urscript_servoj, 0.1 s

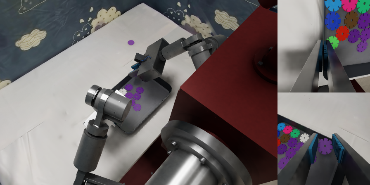R joints 128 -92 21 108 6 -95 -129, 378 -72 73, 58 28 -77, 44 -90 0, 28. L joints -106 -95 154 -120 -13 120 -73, 293 126 30, 9 -17 -98, 0 -99 17, 2. Camera 18 290 761, 35 -38 -86, -74 -68 0
servoj([2.2409, -1.6018, 0.3583, 1.8813, 0.1124, -1.6564, -2.2570]) # right
rq_move(160) # right
servoj([-1.8516, -1.6662, 2.6881, -2.0928, -0.2346, 2.0931, -1.2774]) # left
rq_move(247) # left

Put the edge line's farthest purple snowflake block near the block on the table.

servoj([2.3212, -1.6199, 0.4643, 1.8415, 0.1786, -1.6863, -2.3081]) # right
rq_move(172) # right
rq_move(255) # left
